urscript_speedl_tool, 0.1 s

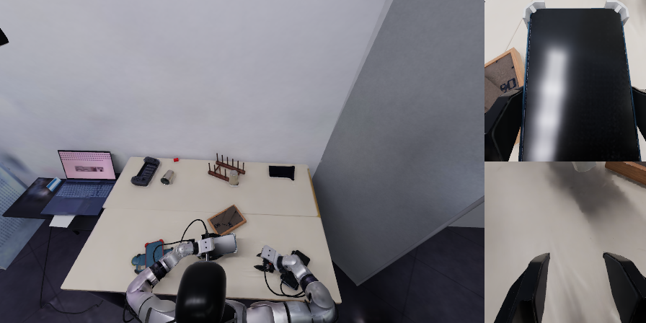R 88 954 335, -78 58 24, 31 2 95, 44. L -82 947 399, 84 45 30, 17 31 -94, 79. Camera 1036, 2 71 70, 100 -2 0

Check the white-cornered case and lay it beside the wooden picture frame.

speedl(in_tool([0.000, 0.000, 0.000, 0.00, 0.00, 0.00]), a=5) # right
rq_move(118) # right
speedl(in_tool([0.020, -0.103, -0.027, 0.61, 0.29, 0.16]), a=5) # left
rq_move(56) # left
